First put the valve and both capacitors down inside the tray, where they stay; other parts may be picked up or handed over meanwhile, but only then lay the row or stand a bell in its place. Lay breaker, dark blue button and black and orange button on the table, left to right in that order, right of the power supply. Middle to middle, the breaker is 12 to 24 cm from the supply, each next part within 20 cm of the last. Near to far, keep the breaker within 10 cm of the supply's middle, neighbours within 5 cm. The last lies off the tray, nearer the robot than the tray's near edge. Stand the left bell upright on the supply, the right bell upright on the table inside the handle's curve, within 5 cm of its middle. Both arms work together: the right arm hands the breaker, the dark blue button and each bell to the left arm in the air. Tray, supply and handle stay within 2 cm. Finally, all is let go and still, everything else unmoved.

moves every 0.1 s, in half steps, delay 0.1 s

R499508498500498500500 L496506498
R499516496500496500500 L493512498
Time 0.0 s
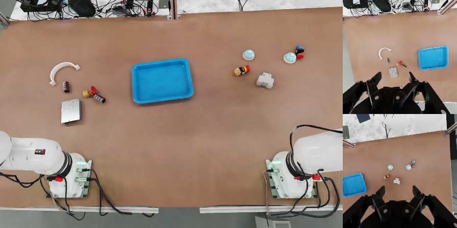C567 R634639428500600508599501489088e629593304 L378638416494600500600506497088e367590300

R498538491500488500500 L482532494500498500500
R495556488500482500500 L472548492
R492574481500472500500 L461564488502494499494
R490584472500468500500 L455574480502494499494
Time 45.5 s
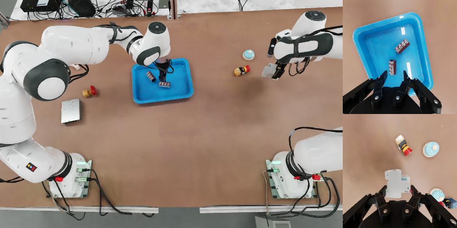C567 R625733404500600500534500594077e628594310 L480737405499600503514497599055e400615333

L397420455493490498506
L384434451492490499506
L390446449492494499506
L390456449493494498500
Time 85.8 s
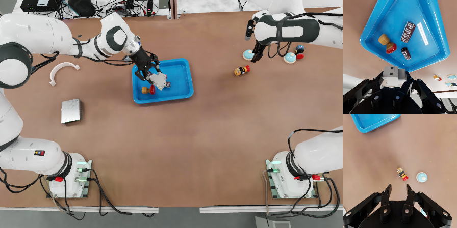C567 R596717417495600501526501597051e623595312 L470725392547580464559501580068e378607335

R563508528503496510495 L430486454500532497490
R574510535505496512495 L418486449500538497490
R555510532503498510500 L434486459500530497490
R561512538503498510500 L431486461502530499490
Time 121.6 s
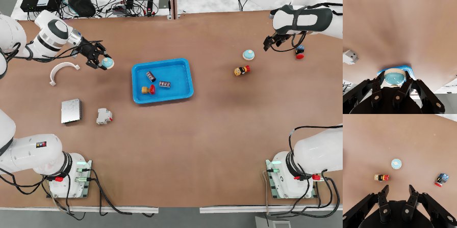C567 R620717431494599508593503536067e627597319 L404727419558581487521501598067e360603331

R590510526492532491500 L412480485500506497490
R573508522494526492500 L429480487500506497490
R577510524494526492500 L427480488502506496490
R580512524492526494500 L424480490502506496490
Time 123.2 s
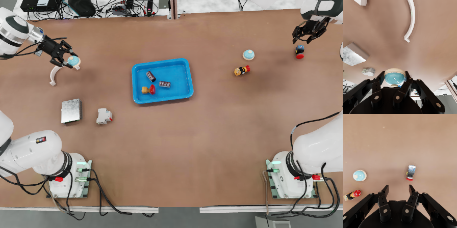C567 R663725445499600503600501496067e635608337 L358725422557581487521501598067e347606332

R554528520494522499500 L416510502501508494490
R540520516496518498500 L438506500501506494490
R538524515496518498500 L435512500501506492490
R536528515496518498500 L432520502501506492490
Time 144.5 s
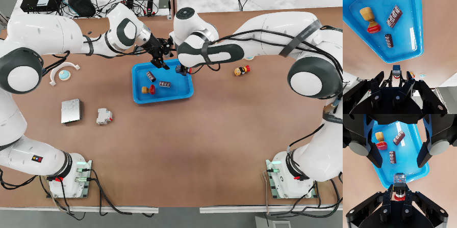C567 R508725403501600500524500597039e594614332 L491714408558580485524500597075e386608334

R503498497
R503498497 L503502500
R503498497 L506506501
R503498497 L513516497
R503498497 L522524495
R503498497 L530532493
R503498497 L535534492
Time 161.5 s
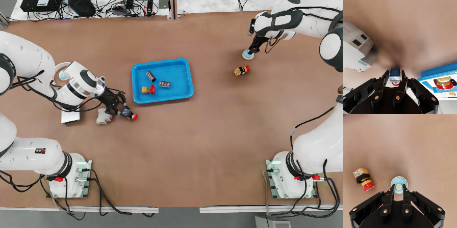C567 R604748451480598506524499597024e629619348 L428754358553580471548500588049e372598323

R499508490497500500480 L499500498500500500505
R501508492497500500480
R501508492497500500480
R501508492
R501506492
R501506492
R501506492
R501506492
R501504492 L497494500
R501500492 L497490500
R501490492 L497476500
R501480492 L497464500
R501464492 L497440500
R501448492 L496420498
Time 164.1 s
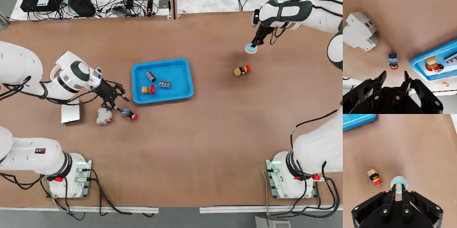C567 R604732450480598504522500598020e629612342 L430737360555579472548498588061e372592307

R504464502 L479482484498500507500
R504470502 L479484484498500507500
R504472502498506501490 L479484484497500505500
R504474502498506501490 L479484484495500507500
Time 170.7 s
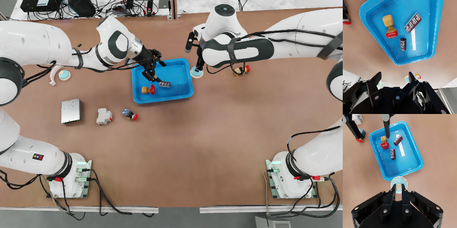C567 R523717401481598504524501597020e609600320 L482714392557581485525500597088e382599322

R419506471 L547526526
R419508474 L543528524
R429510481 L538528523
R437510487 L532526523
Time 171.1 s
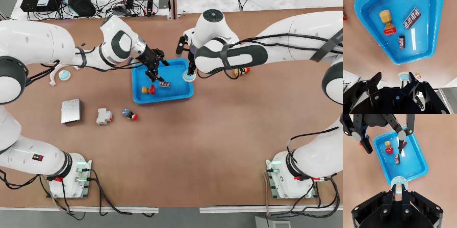C567 R512717396481598504524500597020e606602321 L486715393558580485525500597088e383601324

R447510492 L528526521
R452508496 L525524521
R461506496 L524524519
R466506497 L524524519
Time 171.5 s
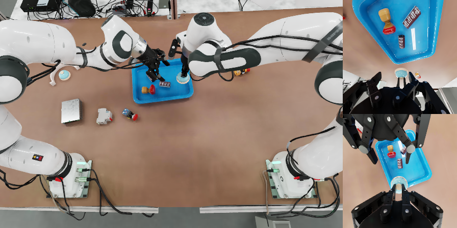C567 R505717394481598505524500597020e603604323 L486715393558580485525500597088e383601324

R472506497 L524524519
R475506498 L524524519
R476506496 L524524519
R479504497 L521524516
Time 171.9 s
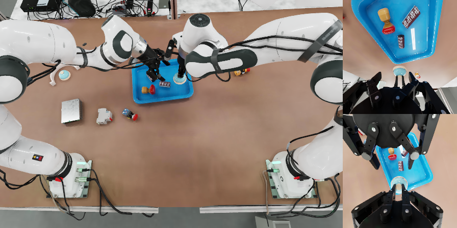C567 R501718394480598505524500597020e601605324 L487715394558580486524499597088e383602325

R482504497 L517522511
R482504497 L509516508
R487504497 L503506503
R490504498
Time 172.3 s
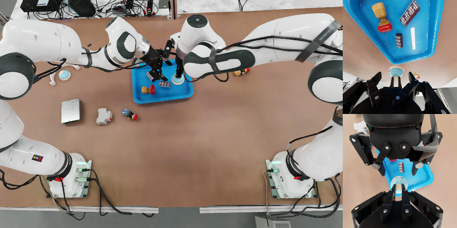C567 R499718394480598505524500597020e600606325 L490718396559580486524500597088e385604328

R495504497 L496494498
R497504497 L495494497
R497504497 L495494497
R497504497 L496496495
R497504497 L496496495
R497504497 L496496495
R497504497 L495496497
L495496497
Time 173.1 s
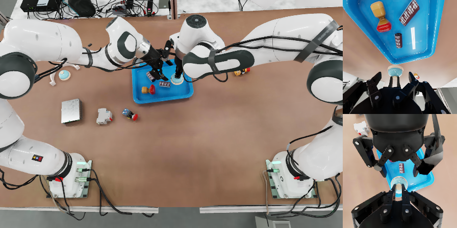C567 R498718393480598505524500597020e600606325 L490718396559579486524500597088e385604329

L495496497
L495496497
L495496497
L495496497
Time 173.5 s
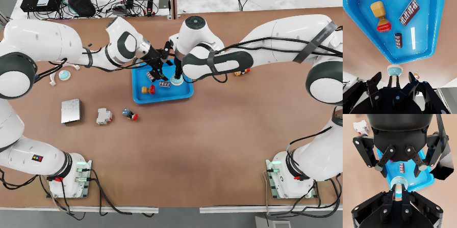C567 R498719393480598505524500597020e599606324 L490718396559579486524500597088e385604329

L495496497
L495496497
L495496497
L496496495
L496496495
L495498494
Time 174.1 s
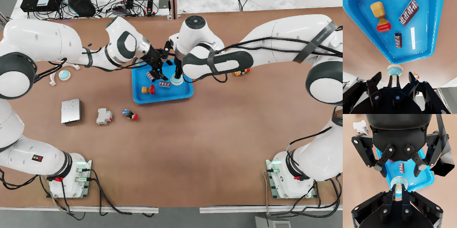C567 R498719393480598505524500597020e599606324 L490718396559580486523500597088e385604329

L495500494
L495500494
L495502494
L498504491
L501508492
L511516488
L520526486
L530536486
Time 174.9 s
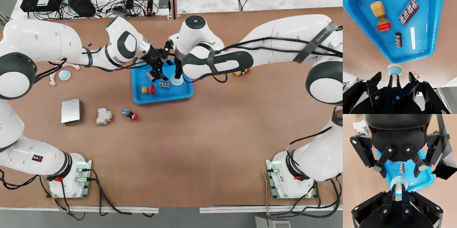C567 R498719393480598505524500597020e599606324 L491718396559580486524500597088e385604329

L534544487
L533546493
L531546497
L530540501
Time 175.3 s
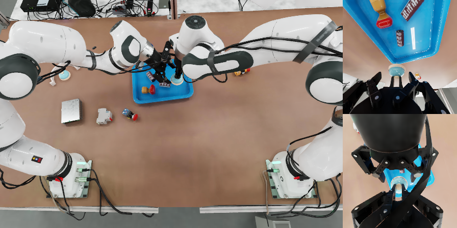C567 R498719393480598505524500597020e599606324 L494721393558580486524499597088e387605329

L529534504
L526528507
L528526508
L528526508
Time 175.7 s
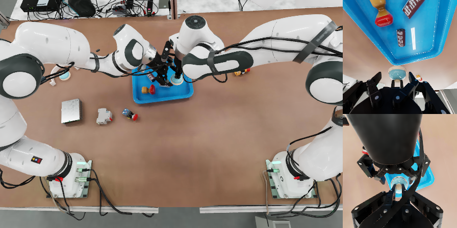C567 R498719393480598505524500597020e599606324 L496724392558580486524499597088e389607331

L528526508
L528524508
L525522508
L523520509
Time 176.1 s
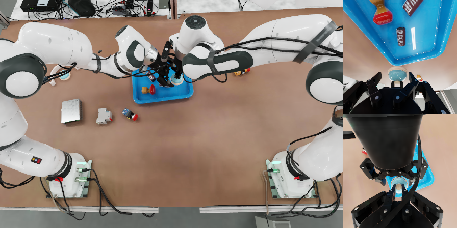C567 R498719393480598505524500597020e599606324 L497726391558580486524499597088e389608332

L519518510
L517516511
L516516510
L516516510
L516516510
L516516510
L516516510
L515514508
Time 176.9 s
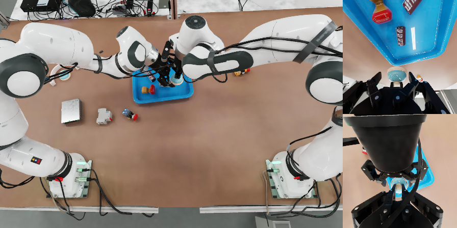C567 R498719393480598505524500597020e599606324 L498727391558580486524500597088e390609332

L512510505
L508504504
L504500502
hold
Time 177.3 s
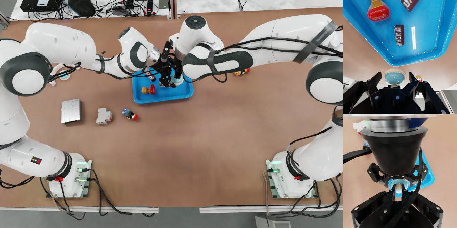C567 R498719393480598505524500597020e599606324 L500729392559580486524500597088e391610334

L500496500
L500496500
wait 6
L499498498500500500460
L499498498500500500460
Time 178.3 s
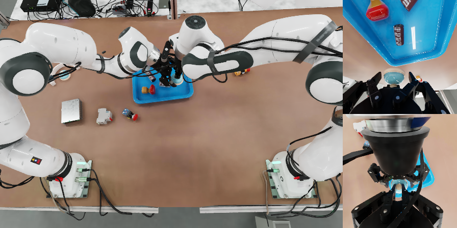C567 R498719393480598505524500597020e599606324 L500728393559580486524500597087e391611334

L499498498500500500460
L499498498500500500460
L499498498500500500460
L499498498500500500460
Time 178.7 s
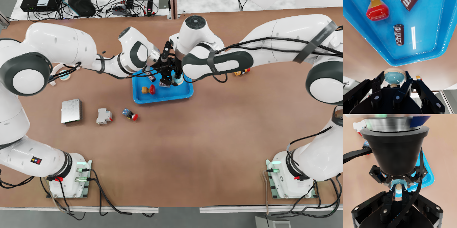C567 R498719393480598505524500597020e599606324 L500728393559580486524500597067e391611334

L499498498500500500460
hold
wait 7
R500500500498500501530
R500500500498500501530
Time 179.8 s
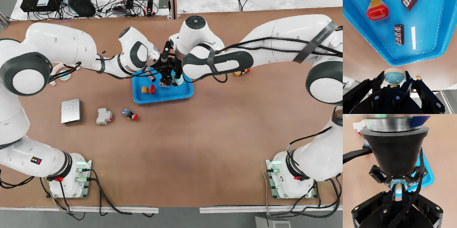C567 R498719393480598505524500597020e599606324 L500728393559580486524500597067e391611334

R500500500498500501530
R500500500499500498520
R501500502499500498508
hold
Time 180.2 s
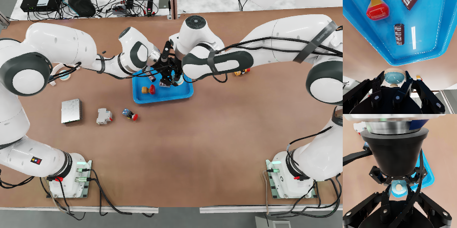C567 R498719393480598505524500597050e599606325 L500728392559580486524500597067e391611334

hold
hold
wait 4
R507496499
R513492500
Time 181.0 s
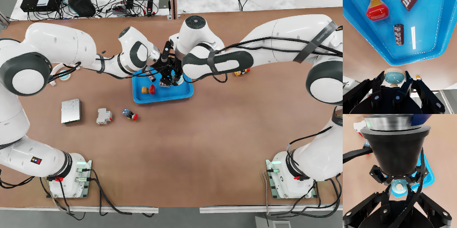C567 R498719393480598505524500597050e599606325 L500728393559580486524500597067e391610334

R532480494 L492500499
R549470490 L483500501
R568460485 L464500507
R581454479 L447500511
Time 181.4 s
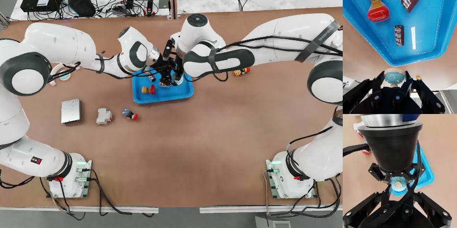C567 R500717394480598504525502597050e601605324 L499728393558580486523500597067e390610334

R594460481503492497500 L425498508
R602470485502488496500 L410494502
R592480488502488496500 L421490496
R592492498503488495508 L420488486
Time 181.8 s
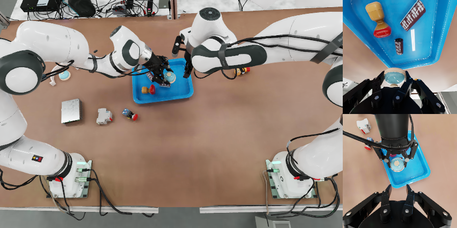C567 R511712394480598503523502597050e606601318 L488729396557581487522500598067e386608333

R593498503502486493508 L421486477
R597502507502484493507 L417486473
R602504513502482493506 L412484469
R605504519502482493505 L409482469
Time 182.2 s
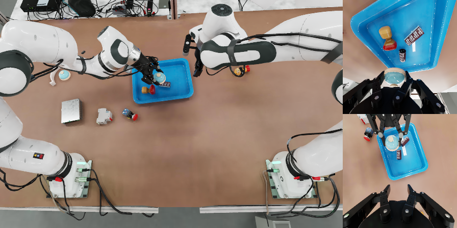C567 R523713396482598502516501599058e610598316 L475729394557581486522501597067e381603329

R606506521502482493506 L409482469
R607508522501480492506 L411482468
R606508524501480492506 L412480467
R603510523501480492506 L413480468502504496490
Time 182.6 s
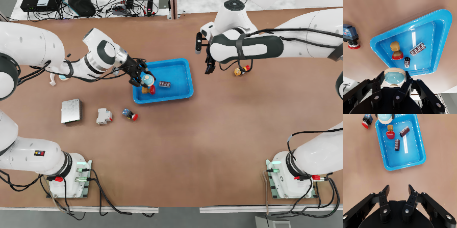C567 R537715401486599500507501600067e613598316 L460728391557581486523501597067e377599322

R601512525504478492500 L413478468502504496490
R601514525504478492500 L415478470502502493490
R603516526504478492500 L415476470502502493490
R603520526504478489500 L415478470502502493490
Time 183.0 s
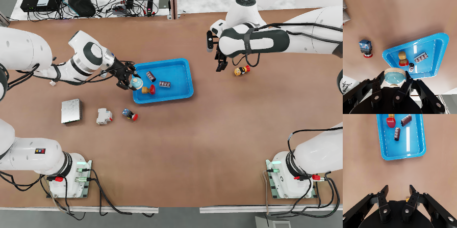C567 R550718407488599498498502600070e615598317 L445728386556581485523502597067e374595315

R602522529504478489500 L416476471502502493490
R601526530505478488500 L419474471504502492490
R595532530505478488500 L420474473504502492490
R590538529504478489500 L420474473505502493490
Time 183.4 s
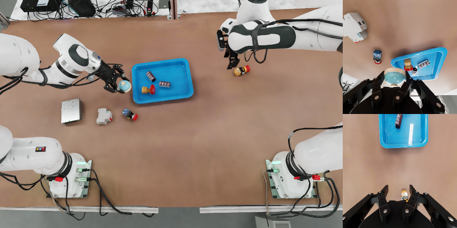C567 R564720411492600498488501599070e618598318 L431727382556581484523503597067e371592308

R584540529504480489500 L419474474505502493490
R575542531505482491500 L417476473505504493490
R567542530506482492500 L414476473505504493490
R561542530506484492500 L413478474505506496490
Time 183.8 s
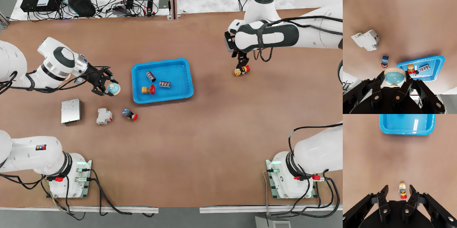C567 R575725415495600497480502598070e619599321 L417726378557581485521503598067e370591301

R553542526505486493500 L413478474505506496490
R548540523505486493500 L413476474505506496490
R544538521506488495500 L414476475505506496490
R535534520506488495500 L414478475506506495490
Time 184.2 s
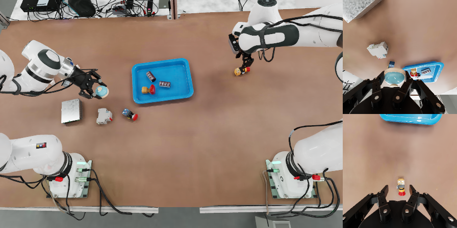C567 R582731418497600497475502597070e620601325 L403725374557581485521503598067e368590295

R531530518506490495500 L413478477506506495490
R527528514506490495500 L413480477506506495490
R523522512506492495500 L413482477505506496490
R519518510505492496500 L413484477505506496490
